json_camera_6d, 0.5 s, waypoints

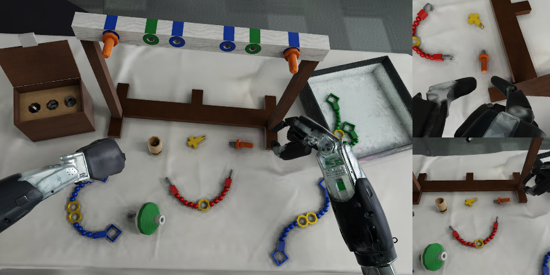R 150 1 724, -65 15 74, 27 -87 41, 20, tips 9 19 126, 9 72 143, -2 35 87, -18 32 83, -36 29 82. L -225 64 719, -18 11 98, 93 -31 20, 28, tips -7 8 126, -5 67 144, 4 34 85, 21 31 80, 37 31 78. Camera 757, 7 -40 -91
{"right": {"position": [0.150, 0.001, 0.724], "rotation": [-0.709, -0.464, -0.531, 0.266, -0.873, 0.409], "gripper": 0.020, "thumb": [0.009, 0.019, 0.126], "index": [0.009, 0.072, 0.143], "middle": [-0.002, 0.035, 0.087], "ring": [-0.018, 0.032, 0.083], "little": [-0.036, 0.029, 0.082]}, "left": {"position": [-0.225, 0.064, 0.719], "rotation": [-0.322, -0.945, 0.050, 0.930, -0.306, 0.202], "gripper": 0.028, "thumb": [-0.007, 0.008, 0.126], "index": [-0.005, 0.067, 0.144], "middle": [0.004, 0.034, 0.085], "ring": [0.021, 0.031, 0.080], "little": [0.037, 0.031, 0.078]}}

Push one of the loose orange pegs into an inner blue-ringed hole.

{"right": {"position": [0.120, 0.015, 0.793], "rotation": [-0.712, -0.451, -0.538, 0.257, -0.881, 0.397], "gripper": 0.028, "thumb": [0.009, 0.020, 0.126], "index": [0.009, 0.071, 0.143], "middle": [-0.002, 0.035, 0.087], "ring": [-0.018, 0.032, 0.083], "little": [-0.036, 0.029, 0.082]}, "left": {"position": [-0.230, 0.079, 0.763], "rotation": [-0.323, -0.945, 0.052, 0.930, -0.307, 0.202], "gripper": 0.024, "thumb": [-0.007, 0.007, 0.126], "index": [-0.005, 0.068, 0.144], "middle": [0.004, 0.034, 0.085], "ring": [0.021, 0.031, 0.080], "little": [0.037, 0.031, 0.078]}}
